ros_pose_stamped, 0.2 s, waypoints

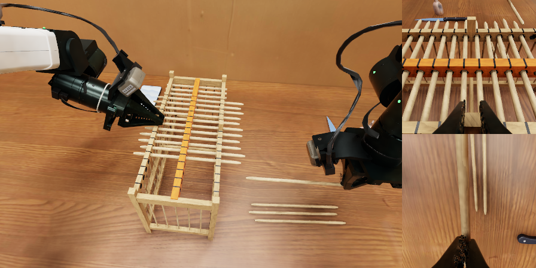R 245 -291 161, -3 0 -100, 100 0 -3, 5. L 351 80 187, -4 -91 -42, -100 4 0, 12. Camera 23 -31 523, 66 3 -75, 7 -100 2
right_pose: {position: {x: 0.2448, y: -0.2907, z: 0.1610}, orientation: {x: -0.707, y: -0.707, z: 0.012, w: 0.012}}
right_gripper: {position: 0.0046}
left_pose: {position: {x: 0.3506, y: 0.0799, z: 0.1868}, orientation: {x: 0.583, y: -0.606, z: 0.374, w: 0.390}}
left_gripper: {position: 0.0120}

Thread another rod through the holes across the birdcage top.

right_pose: {position: {x: 0.2457, y: -0.2703, z: 0.1763}, orientation: {x: -0.719, y: -0.695, z: -0.013, w: -0.013}}
right_gripper: {position: 0.0000}
left_pose: {position: {x: 0.3517, y: 0.0796, z: 0.1807}, orientation: {x: 0.586, y: -0.605, z: 0.367, w: 0.394}}
left_gripper: {position: 0.0000}
